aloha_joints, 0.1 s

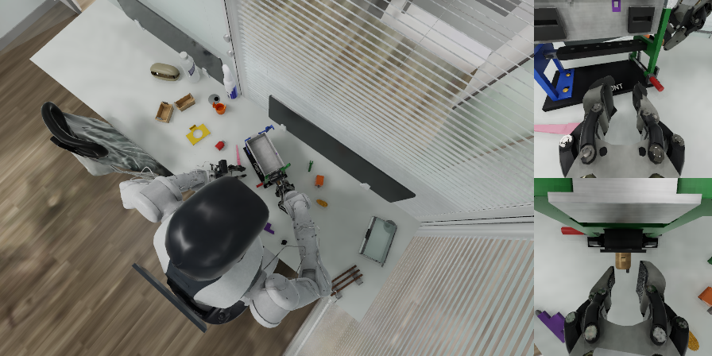R joints -57 -59 37 -105 -54 -14 63, 371 -10 76, 24 50 -83, 92 -38 4, 32. L joints 105 -52 -62 -85 74 -13 44, 307 185 69, 76 -65 0, -65 -76 2, 25. Camera 139 -96 1312, 17 13 -98, 63 -77 1
[1.832, -0.904, -1.089, -1.484, 1.297, -0.228, 0.775, 0.20, -0.996, -1.024, 0.651, -1.834, -0.937, -0.250, 1.094, 0.27]

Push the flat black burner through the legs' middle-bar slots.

[1.832, -0.904, -1.089, -1.484, 1.297, -0.228, 0.775, 0.20, -0.998, -1.030, 0.645, -1.827, -0.938, -0.251, 1.096, 0.27]
